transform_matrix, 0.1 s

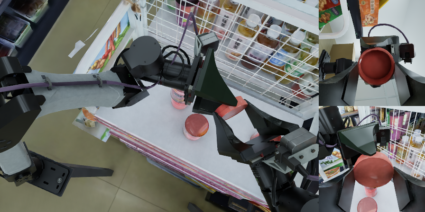R 278 -121 284, 69 70 19, 72 -69 -5, 62. L 288 -109 281, 5 -99 11, 6 11 99, 59. Camera 114 -30 732, 26 10 -96, 36 -93 0
right matrix: -0.097 0.719 0.688 0.278 -0.165 -0.693 0.702 -0.121 0.981 -0.046 0.186 0.284; gripper: 0.062
left matrix: 0.997 0.058 0.048 0.288 0.042 0.109 -0.993 -0.109 -0.062 0.992 0.107 0.281; gripper: 0.059

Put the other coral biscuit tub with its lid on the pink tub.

right gripper: 0.021
left gripper: 0.020
